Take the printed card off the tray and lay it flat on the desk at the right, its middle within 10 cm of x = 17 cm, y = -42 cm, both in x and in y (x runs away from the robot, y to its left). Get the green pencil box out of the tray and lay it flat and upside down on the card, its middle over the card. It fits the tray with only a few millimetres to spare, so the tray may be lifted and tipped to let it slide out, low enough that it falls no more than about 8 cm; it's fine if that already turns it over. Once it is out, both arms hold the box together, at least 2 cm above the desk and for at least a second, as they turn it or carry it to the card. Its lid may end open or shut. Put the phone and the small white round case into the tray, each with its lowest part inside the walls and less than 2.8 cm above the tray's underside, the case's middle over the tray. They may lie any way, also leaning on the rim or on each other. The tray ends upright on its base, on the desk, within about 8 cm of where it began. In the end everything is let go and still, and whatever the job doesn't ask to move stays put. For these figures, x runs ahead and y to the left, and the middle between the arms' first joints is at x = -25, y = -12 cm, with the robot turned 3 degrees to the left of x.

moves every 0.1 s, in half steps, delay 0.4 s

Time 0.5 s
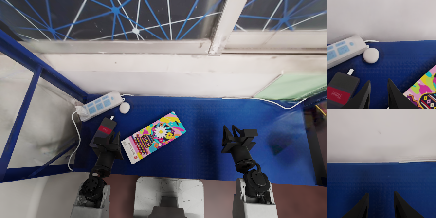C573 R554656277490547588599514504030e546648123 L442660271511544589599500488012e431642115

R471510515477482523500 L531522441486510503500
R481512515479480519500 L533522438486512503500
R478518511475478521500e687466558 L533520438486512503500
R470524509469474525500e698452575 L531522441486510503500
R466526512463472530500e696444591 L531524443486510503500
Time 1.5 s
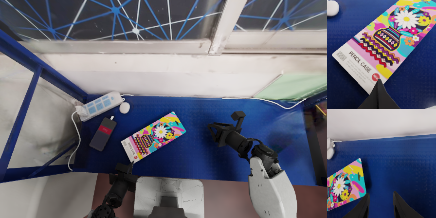C573 R539662280449560562584551520029e580647141 L458671243522565573596500471000e423628097

R485522523459472532500e620412641 L517546485
R487518527461472532500e602412642 L510528494e490502504
R485518527461474532500e585412646 L504510500e486504507
R497512526469480523500e570420621 L502498504
R495510526471482525500e560422621 L498496506
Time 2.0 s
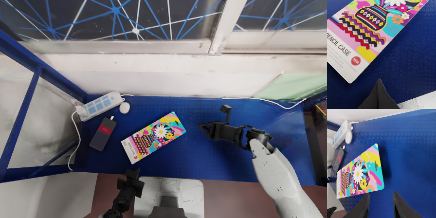C573 R528668280426558534565573520029e605637160 L463682236524567570594501467000e420626095

R497508528471482523500e550422622 L498494508
R499506530473484521500e541424618 L500494508
R505502530481488517500e535430601 L500496506e480504509
R503500528483490517500e524442589 Le476502509
R505500528485490515500e518446585
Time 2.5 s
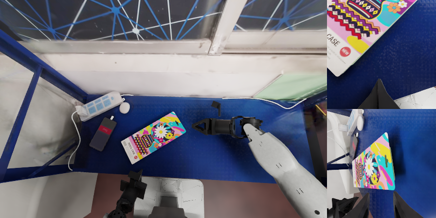C573 R522672281414549512550585514029e616627178 L465685234524568569595500468000e419626095

R503498528487490513500e512450582
R499496528487490513500e506452580
R497492526488492511500e501456574
R501490524494494506500e500468552 Le480500507
R505486524e501482530 Le482500507
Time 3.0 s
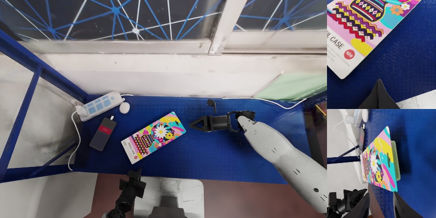C573 R520674281409540500540591507029e620619191 L464685235523567570595501467000e416626096

R505488518
R500492508
R498496502
R500496502
hold
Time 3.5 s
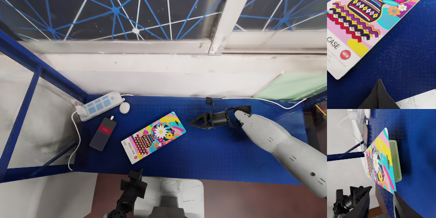C573 R520675284406534492534594502029e621612203 L465684235524567570595500468000e415626097

L495508512
L489514523
L480516539
L478516543
L480510543
L482504541e482524539
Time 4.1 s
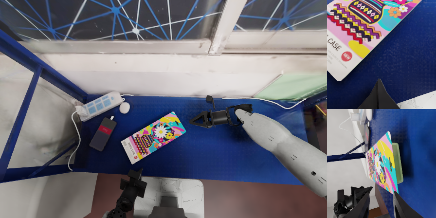C573 R520674285406534492534594503029e621612203 L464685236524567570595500468000e414627098

L480504539e480522539
L476504541
L476504543
L482504541
L482502539
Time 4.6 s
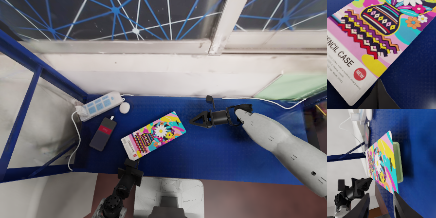C573 R520674285406534492534594503029e621612203 L461686245525566571595499468000e413632105

L478502539
L478504541
L478502541
L489482515
L499462488504498500500
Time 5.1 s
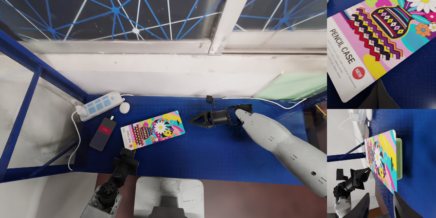C573 R520674285406534492534594503029e621612203 L455687257524566571595500468000e410638114

L499430478512498495500
L489414478516498493500e484470457
L487446487510498496500
L496484492
L500508494
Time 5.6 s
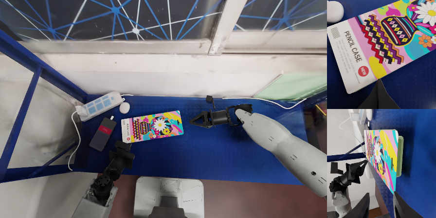C573 R520674285406534492534594503029e621612203 L452680262524564573595501468000e409639118

L502508496
L502508496
L500508496
L500504496
L500502498
hold
